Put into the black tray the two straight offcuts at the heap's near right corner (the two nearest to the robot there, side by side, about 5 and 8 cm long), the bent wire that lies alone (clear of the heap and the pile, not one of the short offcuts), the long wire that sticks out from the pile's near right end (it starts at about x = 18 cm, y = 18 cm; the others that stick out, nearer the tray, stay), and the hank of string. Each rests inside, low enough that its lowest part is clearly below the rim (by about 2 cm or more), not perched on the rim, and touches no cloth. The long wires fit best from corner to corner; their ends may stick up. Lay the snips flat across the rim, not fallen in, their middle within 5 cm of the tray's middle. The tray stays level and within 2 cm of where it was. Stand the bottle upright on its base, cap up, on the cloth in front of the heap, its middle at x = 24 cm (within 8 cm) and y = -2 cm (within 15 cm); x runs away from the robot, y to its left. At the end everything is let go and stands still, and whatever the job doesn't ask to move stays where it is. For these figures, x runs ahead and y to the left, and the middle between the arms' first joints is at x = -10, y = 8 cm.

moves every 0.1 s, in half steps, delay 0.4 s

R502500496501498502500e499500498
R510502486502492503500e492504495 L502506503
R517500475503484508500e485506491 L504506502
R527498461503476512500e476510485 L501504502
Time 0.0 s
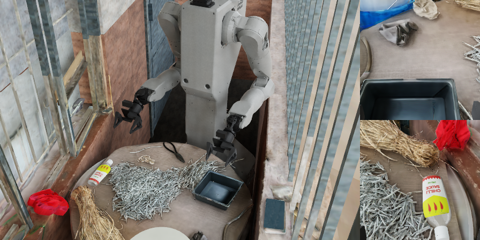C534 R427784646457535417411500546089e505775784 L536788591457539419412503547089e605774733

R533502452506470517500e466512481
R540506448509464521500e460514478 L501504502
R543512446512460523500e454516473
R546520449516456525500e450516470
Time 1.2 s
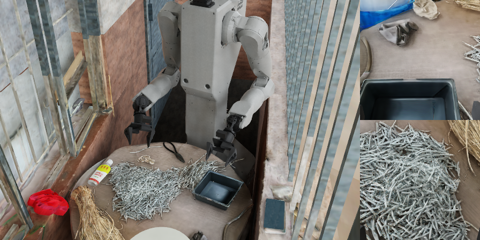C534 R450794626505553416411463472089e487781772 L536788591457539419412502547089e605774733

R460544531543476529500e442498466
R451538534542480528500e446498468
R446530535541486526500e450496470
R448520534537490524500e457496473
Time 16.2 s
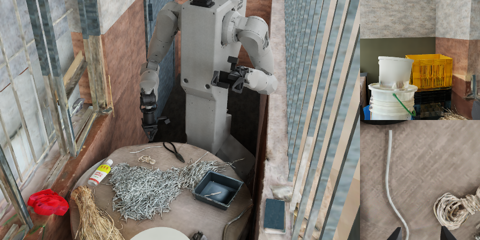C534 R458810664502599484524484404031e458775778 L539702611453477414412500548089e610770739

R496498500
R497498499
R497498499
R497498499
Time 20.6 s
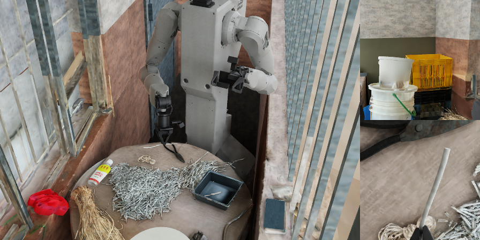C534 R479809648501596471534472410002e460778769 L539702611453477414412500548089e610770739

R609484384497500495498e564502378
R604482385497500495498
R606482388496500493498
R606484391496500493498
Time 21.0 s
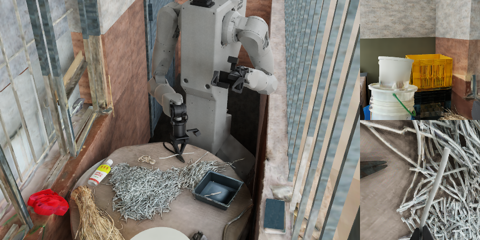C534 R500808628505595469534469411002e473783747 L539702611453477414412500548089e610770739

R607486393497500495498
R593494409e530470399
R578502421500500496498e512470411
R546532439513500501498
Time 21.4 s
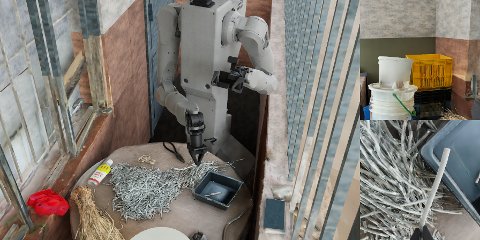C534 R520807607508595468533468411002e485782725 L539702611453477414412500548089e610770739

R514528462512502504498e497474440 Le498500501
R513506487e474486464 Le498500501
R501494497e461492480 Le498500501
R502528482513502506498
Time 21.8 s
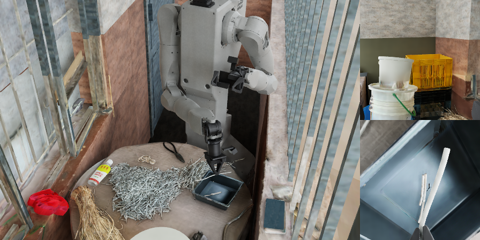C534 R538809591511595469533468412002e492777708 L539702611453477414412500548089e610770739

R505558478519502507498
R515534483511502502498e496478457 Le500500500
R520528490506500498498e485482467
R502542492
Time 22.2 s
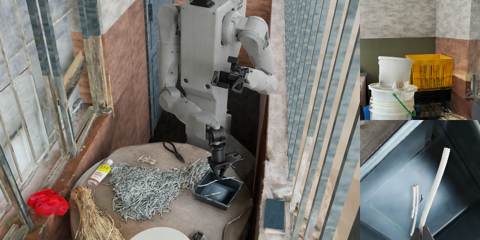C534 R541812588509596475534473410002e490774699 L539702611453477414412500548089e610770739

R485550488
R494530499
R501510502e490498495
R506502501e490498495
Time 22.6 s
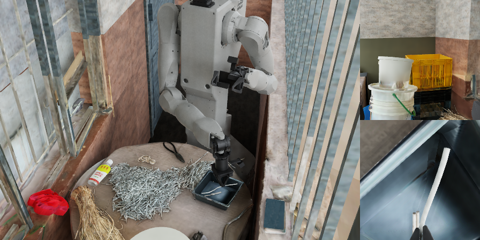C534 R544821587508598483534481408002e490770692 L539702611453477415412500548089e610770739

hold
R493496493
R497496495
hold
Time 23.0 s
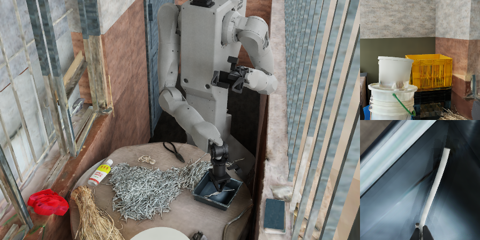C534 R543827586507598484534483408002e490769691 L539702611453477414412500548089e610770739

hold
hold
R500500500500500500518
R499500498500500500518
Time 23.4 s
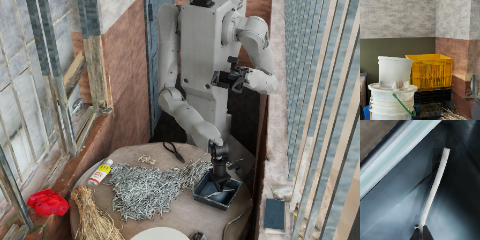C534 R543827586507598484534482408002e490769691 L539702611453477415412500548089e610770739

R499500498500500500514
hold
hold
hold
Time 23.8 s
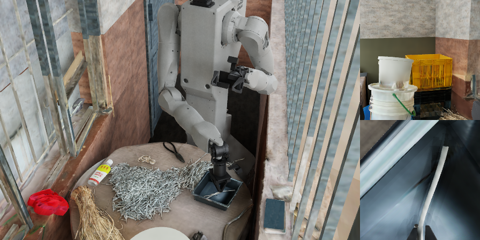C534 R543826586507598483534482408012e489769691 L539702611453477415412500548089e610770739

hold
R499476503494498499500
R500452504492496498500
R494422513486496497500
R492406522482496498500e436510520
R483424547486488500500e422510527
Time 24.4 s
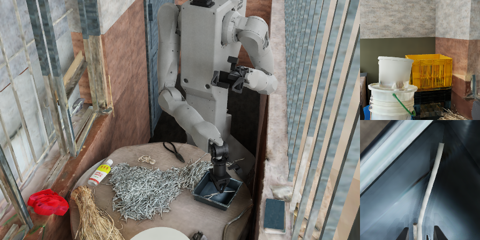C534 R543826585507598483534481408020e489769691 L539702611453477415412500548089e610770739

R473452572496478505500
R458482597503474508500
R456504619508470509500
R457520640511468510500
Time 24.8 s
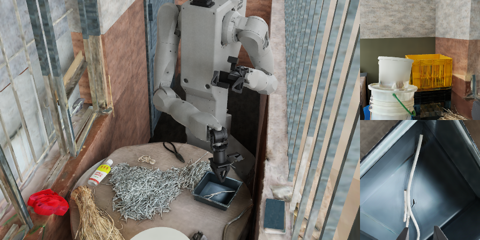C534 R543809588510595472537470412020e480771695 L539702611453477415412500548089e610770739

R456520643511468510500
R453518637510468508506e403496567
R454518635510468508506e400486562
R453526623508472509500
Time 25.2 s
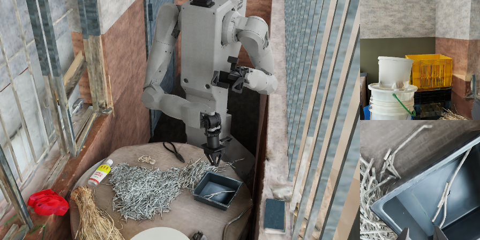C534 R536804607510596474555473421020e465773704 L539702611453477415412500548089e610770739

R453532611507478510500
R467534578504488507500
R482534557504494502500e460488531
R494518528e477490508
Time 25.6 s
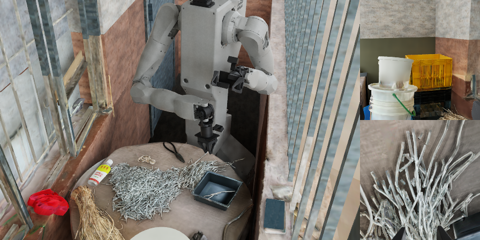C534 R530808635510598484573481434025e449773718 L539702611453477415412500548089e610770739

R492502505
R493492490
R500496496
hold
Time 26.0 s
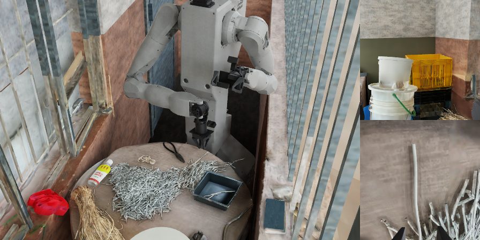C534 R525815651508599488579486441025e439772727 L539702611453477415412500548089e610770739

hold
hold
R502516496509498506500
R505534492519494511500
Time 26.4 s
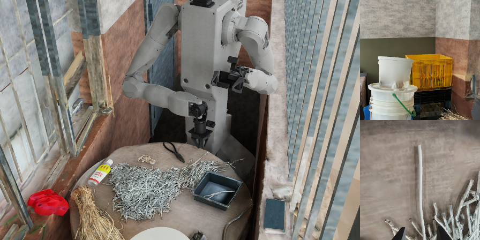C534 R524815650508599488579486440025e438771726 L539702611453477415412500548089e610770739

R509550485518494510500
R511552481512496507500e516494454
R506544491507498503496e499490465
R498532489
R494522487498502501494
R498524497
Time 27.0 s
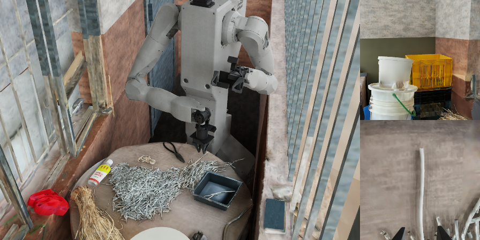C534 R525822649502600497581497442025e442772721 L539702611453477415412500548089e610770739

R500516500500500500495e495494492
R503506501e493494490
R503506501
R502504499
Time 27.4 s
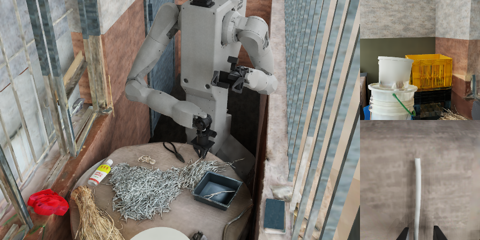C534 R525828648501600499581499442018e442771718 L539702611453477415412500548089e610770739

R503504501
R503504501
R500504500502500499486
R500504500500500500486
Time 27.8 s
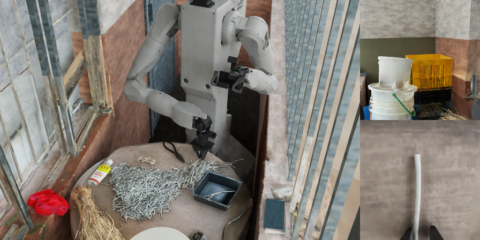C534 R524829647500600499582499442014e441770716 L539702611453477415412500548089e610770739

R505504497
R502504503
R499504503
R500504504
R500504504
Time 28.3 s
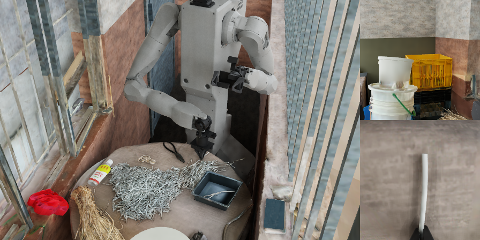C534 R524829647501600499581499442002e441770716 L539702611453477415412500548089e610770739

R500504504
R500504504
R500504504
R500504504
R500504504
R500504504
R502478499492502495498
R503452493484506489498
R503418479472510482498
R503398460461512480498
R510416431474524486498
R521442410493532490498
R539464380499536491498
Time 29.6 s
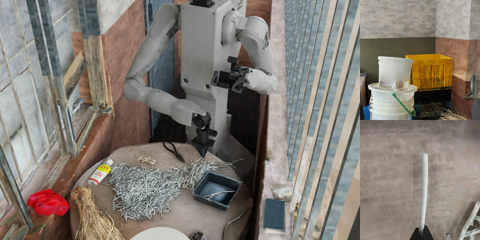C534 R527824645508599490579488440002e439770718 L539702611453477415412500548089e610770739

R554472370499534491498
R551478362499536491498
R551478358501538490498
R548484364501538490498e604492418
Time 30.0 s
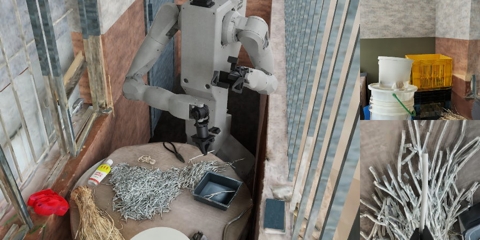C534 R529810629514595472564470429002e441770716 L539702611453477415412500548089e610770739

R548490369499536491498e605486423
R542520399513524499498e598476420
R534546423527510504498e591462412
R523558452528502506498
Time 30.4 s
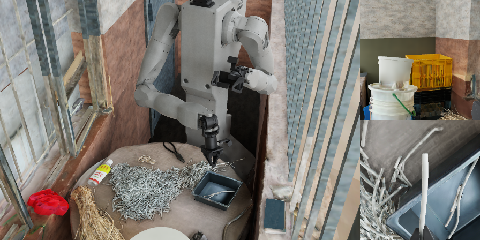C534 R536808604512594468543466416002e459771701 L539702611453477415412500548089e610770739

R513558472520500506498
R508548490511498502498
R506544501
R502526506
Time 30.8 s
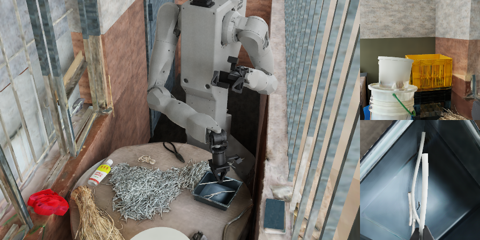C534 R542815585508597475530474408002e475767688 L539702611453477415412500548089e610770739

R503508508
R505494504
R508490502e495494492
R506490501
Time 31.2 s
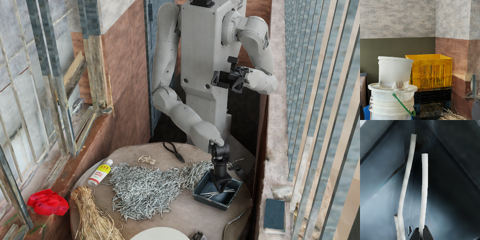C534 R542825582506598481531480407002e482764683 L539702611453477415412500548089e610770739

R500492500
R495494496
hold
hold
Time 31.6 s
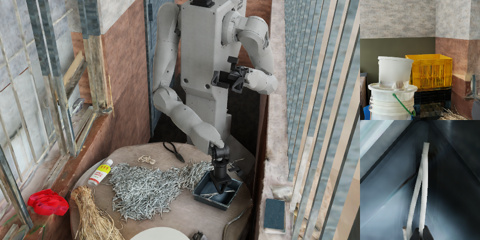C534 R544827584507598483531482407002e482764684 L539702611453477415412500548089e610770739

hold
hold
R500500500500500500518
R500500500500500500518
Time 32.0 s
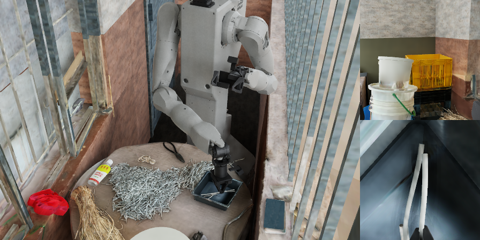C534 R544826583507598483531481407002e482764683 L539702611453477415412500548089e610770739

R500500500500500500513
hold
hold
hold
R498476501496504498500
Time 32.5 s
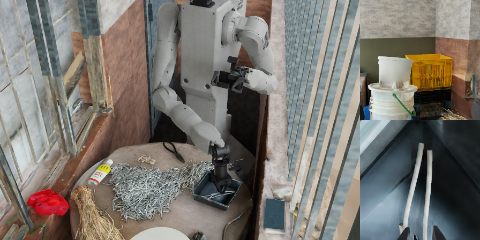C534 R544826583507598482531481407019e482764683 L539702611453477415412500548089e610770739

R495452503492506495500
R488424510487508494500
R476410515481512493500
R451430532487518494507
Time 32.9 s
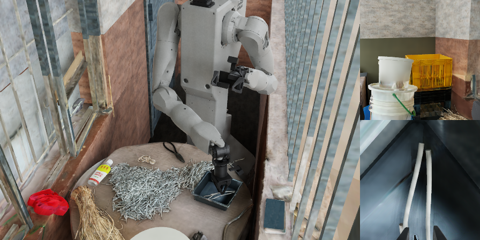C534 R544825583507598482531481407019e481764683 L539702611453477415412500548089e610770739

R434458550497524495507
R407492570503528498512
R387510580505530497509
R378518588508532497514
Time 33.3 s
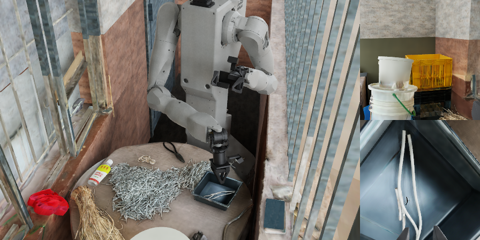C534 R542808584510595471523470407020e473766687 L539702611453477415412500548089e610770739

R377520589508534497510
R383516588505532497514
R384514589505532497510
R382516590508532497514e463518617
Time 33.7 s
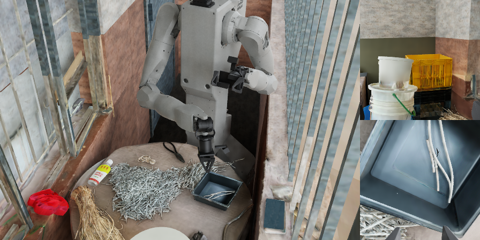C534 R524804597507595471503471404035e459770700 L539702611453477415412500548089e610770739

R382516590508532497509e478518621
R388516596507532496513e482512623
R389520605509532496510
R387524604509534496514
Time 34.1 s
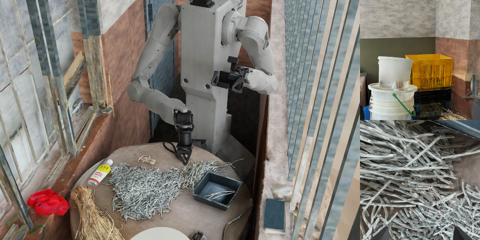C534 R500805613503596473479474406053e446773719 L539702611453477415412500548089e610770739

R387518594509532496510e496498615
R396520586508528497509e518504605
R412528581507526496505e527504597
R441536574508520495500e528502580
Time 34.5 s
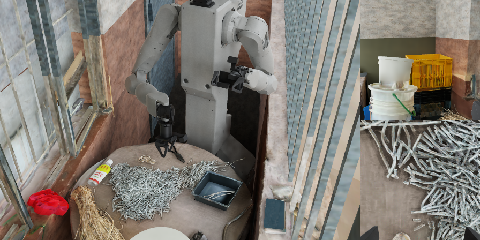C534 R478806629500597477457479412071e442774741 L539702611453477415412500548089e610770739

R457536559507512496500
R482520528
R497508509
hold
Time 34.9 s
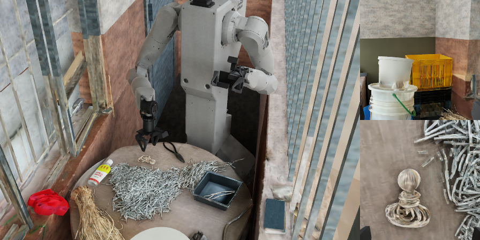C534 R457808642498598480439482422081e442774757 L539702611453477415412500548089e610770739

hold
hold
hold
R496516498512500500500
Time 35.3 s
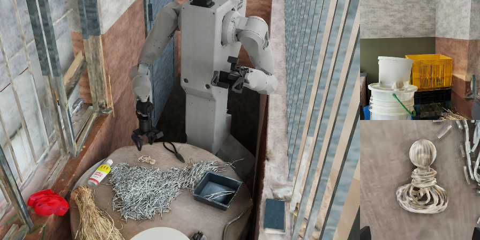C534 R454812648499598482436486424081e444774764 L539702611453477415412500548089e610770739

R494532494523498499500
R487544487523498499500
R483546480519500500500e516514451
R490544488512500500500e534518471
R511538491
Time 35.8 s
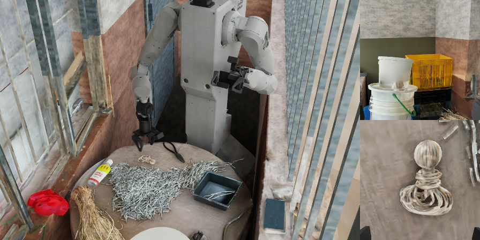C534 R455814649500599488438491422081e444774762 L539702611453477415412500548089e610770739

R516534502501500497495
R509530503502500499495
R507528503502500499495
R504526500e532512501
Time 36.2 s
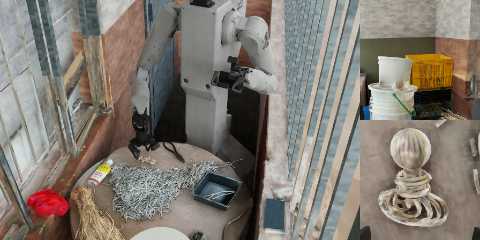C534 R450823646499600499438498422081e444775754 L539702611453477415412500548089e610770739

R507516500e529510500
R511510502
R508504502
R506504501
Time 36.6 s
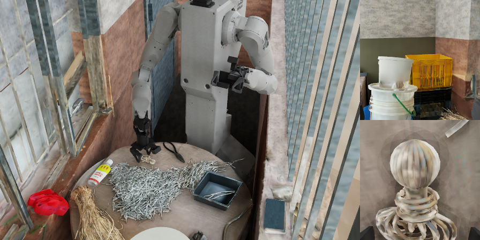C534 R451828646499600499438499422075e447777754 L539702611453477415412500548089e610770739

R506504501
R506502501500500500495
R506502501500500500495
R504502500500500500492
R503502498500500500492
R501502497500500500492
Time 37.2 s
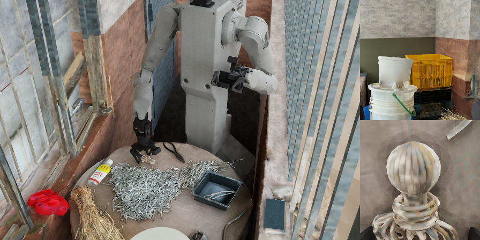C534 R451829646499600499438499422073e450778754 L539702611453477415412500548089e610770739

R500502496498500501492
R500502496498500501495
R500502496498500501495
R500502496498500501506
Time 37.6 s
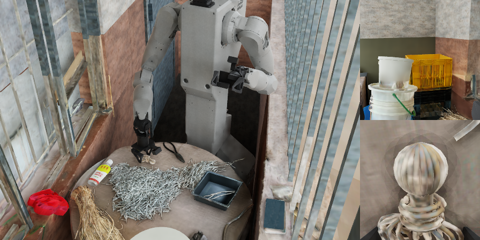C534 R451829647500600500438500422064e450778754 L539702611453477415412500548089e610770739

R500502496
R500502496
R500502496
R500502496
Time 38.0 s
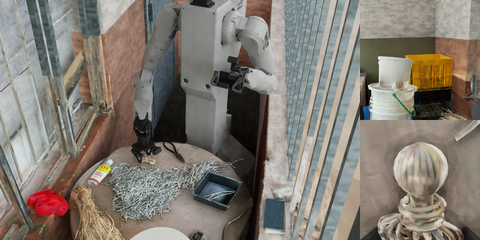C534 R451829647500600500438500422064e450778754 L539702611453477415412500548089e610770739

R500502496
R500502496
R500502496
R506482491496500500500
R510462486
R515432483476490504500
R516416480461482506500
R526420478464478507500e526504540
R545444478474476505500e526506519
R577464450483472504500
R596472431493470504500
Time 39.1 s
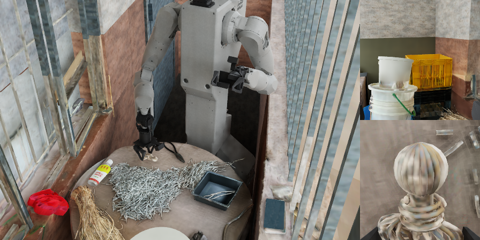C534 R454820642498599487442489420064e451778756 L539702611453477415412500548089e610770739

R596474409494468506500
R590476399493470504500
R592480403494470506500
R596484405496468505500
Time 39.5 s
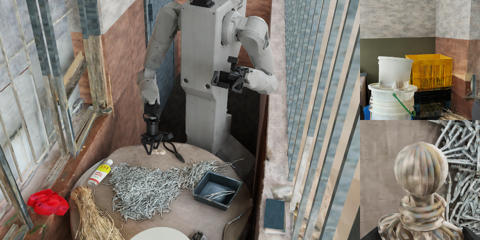C534 R466812637499596472458474413064e455779757 L539702611453477415412500548089e610770739

R602482408496468505500
R598482405494470506500
R597480404494470506500
R600480404496468505500
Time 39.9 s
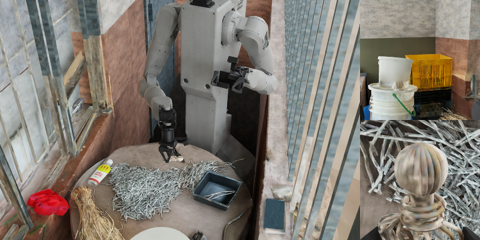C534 R486809619502595469481470407064e459781738 L539702611453477415412500548089e610770739

R600480404496468505500
R600480404494468506500
R585490419496472505500
R572500434498476504500e525466422
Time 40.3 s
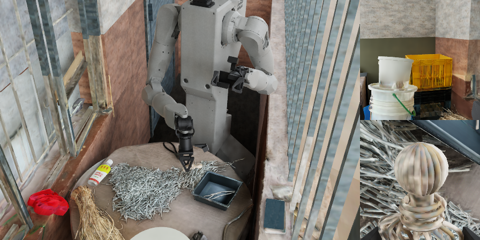C534 R507809602506595468504468405064e467779719 L539702611453477415412500548089e610770739

R552528452513488506500e527462420
R533550459525496510500
R522554467524500508500
R520550480515500505500
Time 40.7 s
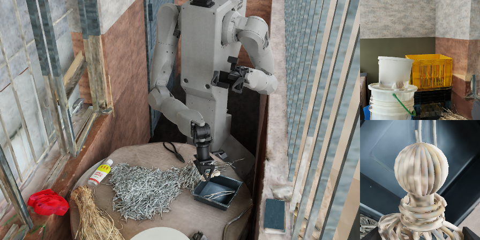C534 R527807586510594467526466410064e477774700 L539702611453477415412500548089e610770739

R509546492508500502500e507482474
R503546501e493490485
R488526500
R481506493
